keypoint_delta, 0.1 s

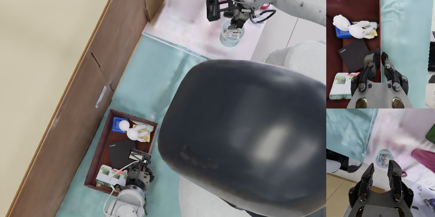R 234 1123 530, -23 97 -5, -1 4 100, 40. L -61 1215 51, 21 71 67, 96 0 -29, 3. Camera 1287, 0 98 20, 100 0 0

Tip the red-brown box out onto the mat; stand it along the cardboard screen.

R491464497500501498500500507 L504485499496501501504500498
